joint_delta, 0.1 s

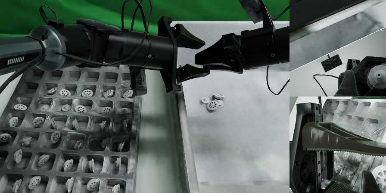R joints 7 105 -76 70 54 -47, 420 -80 177, 30 80 -52, 40 -60 -69, 26. L joints -27 117 -85 -88 41 -43, 421 -68 181, 29 -89 -36, 90 12 42, 53. Camera 29 33 509, 66 1 -75, 2 -100 1

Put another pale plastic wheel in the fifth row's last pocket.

R500496501506500494478 L499500499498500503501
